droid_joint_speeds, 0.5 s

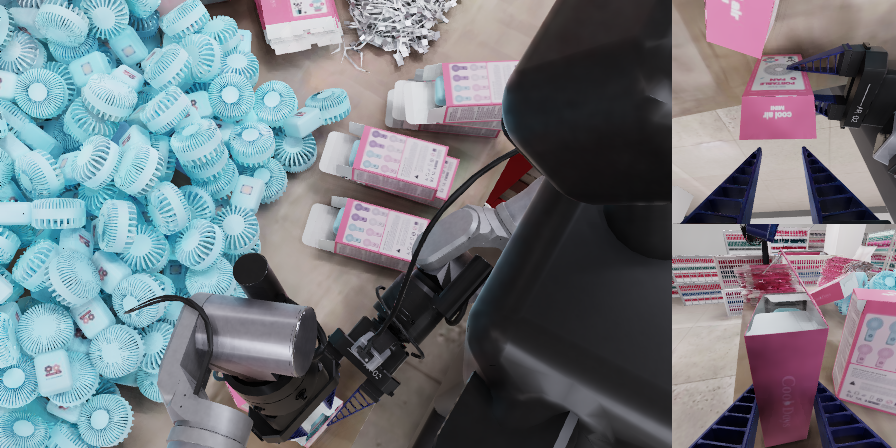R joints -10 -7 58 -68 49 -24 -45, 184 223 71, 20 97 -15, 98 -20 1, 47. L joints -58 75 -65 -131 87 88 31, 178 239 192, -25 7 -97, -21 -98 -2, 42. Camera 129 268 1113, 16 -27 -95, -86 -51 0

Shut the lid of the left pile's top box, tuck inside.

[0.00, 0.00, 0.00, 0.00, 0.00, 0.00, 0.00, 0.98, 0.09, 0.00, -0.05, -0.02, -0.25, -0.14, -0.02, 0.60]
